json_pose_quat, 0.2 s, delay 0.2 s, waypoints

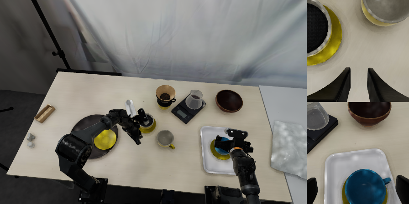R 238 -330 191, 73 -8 -68, -11 -99 0, 99. L 265 107 101, 8 -39 -92, -88 -46 12, 21. Camera -137 15 1023, 56 3 -83, 8 -100 2
{"right": {"position": [0.238, -0.330, 0.191], "rotation": [0.022, 0.914, -0.051, 0.401], "gripper": 0.099}, "left": {"position": [0.265, 0.107, 0.101], "rotation": [0.152, 0.843, -0.498, 0.138], "gripper": 0.021}}

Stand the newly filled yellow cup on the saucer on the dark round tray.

{"right": {"position": [0.237, -0.330, 0.191], "rotation": [0.020, 0.914, -0.053, 0.401], "gripper": 0.100}, "left": {"position": [0.266, 0.028, 0.095], "rotation": [0.133, 0.765, -0.608, 0.168], "gripper": 0.020}}
